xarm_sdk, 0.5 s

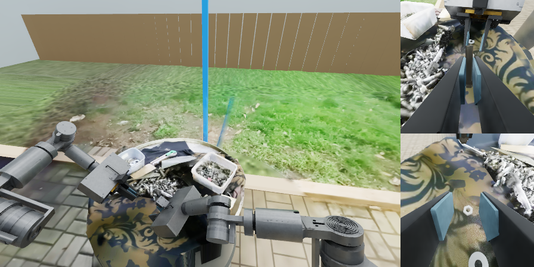R 471 149 39, 34 70 -63, 90 -43 0, 33. L 509 235 87, -20 -75 -63, -97 25 0, 7. Base. Camera 66 0 612, 85 0 -53, 0 -100 0
right.set_servo_cartesian([471.4, 148.8, 38.8, -179.9, -51.0, 64.3])
right.set_gripper_position(343)
left.set_servo_cartesian([508.6, 235.0, 87.1, 180.0, -51.0, -104.7])
left.set_gripper_position(75)
base.move(0.0, 0.0, 0.0)

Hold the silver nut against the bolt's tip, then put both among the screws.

right.set_servo_cartesian([471.8, 147.5, 36.6, -180.4, -50.6, 64.6])
right.set_gripper_position(340)
left.set_servo_cartesian([509.0, 234.0, 88.2, 179.9, -51.6, -105.1])
left.set_gripper_position(0)
